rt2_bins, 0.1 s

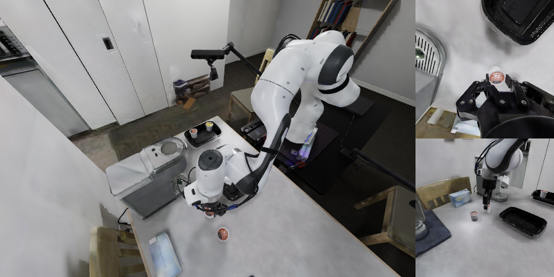R 699 26 53, 7 8 -99, -44 90 4, 49. Camera 822 175 746, -40 -52 -75, -79 61 0

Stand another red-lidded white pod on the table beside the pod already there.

0 128 128 128 128 127 129 230
